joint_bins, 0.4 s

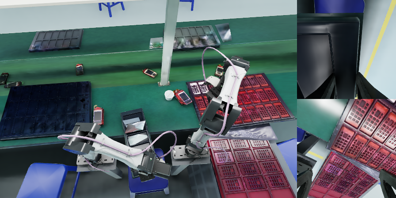R joints -32 89 88 -88 1 -66, 226 -402 232, 1 -2 -100, 55 -83 2, 89. L joints -108 98 62 -57 0 -30, -86 -6 80, 1 4 -100, -98 -21 -2, 26. Camera -197 -23 938, 53 -2 -85, -6 -100 -1

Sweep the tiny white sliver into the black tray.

128 127 128 128 129 129 255 166 135 134 129 129 139 0
